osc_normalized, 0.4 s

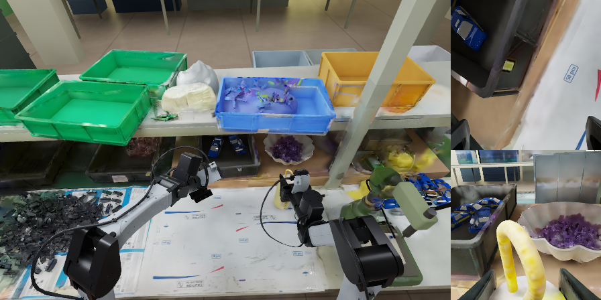R 473 -251 172, 99 16 -5, 16 -99 -3, 45. L 465 72 180, 65 -23 -72, -73 -43 -53, 85. Camera -80 -21 890, 70 0 -71, -3 -100 -3

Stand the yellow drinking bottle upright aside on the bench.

[-0.007, 0.003, -0.007, 0.007, 0.006, 0.003, -1.00, 0.000, 0.000, 0.000, 0.000, 0.000, 0.000, -0.74]
